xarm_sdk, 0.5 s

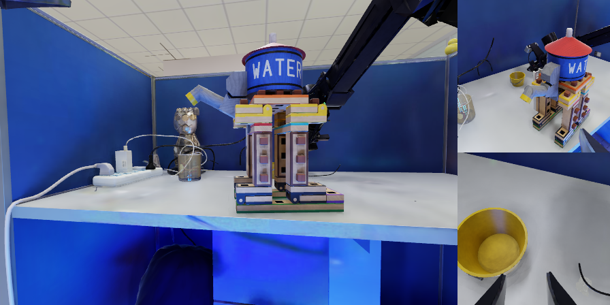R 647 -233 92, 80 12 -59, 15 -99 0, 29. L 232 194 338, 69 -72 -9, -73 -69 -1, 86. Camera -54 -23 124, 100 1 -4, 1 -100 -1
right.set_servo_cartesian([647.3, -233.0, 92.1, -179.7, -53.7, 8.1])
right.set_gripper_position(278)
left.set_servo_cartesian([232.2, 193.6, 338.3, -175.5, -84.7, -51.0])
left.set_gripper_position(833)

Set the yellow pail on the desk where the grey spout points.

right.set_servo_cartesian([660.9, -229.8, 79.2, -180.4, -55.0, 7.2])
right.set_gripper_position(287)
left.set_servo_cartesian([232.9, 194.3, 335.6, -179.4, -84.3, -46.9])
left.set_gripper_position(844)
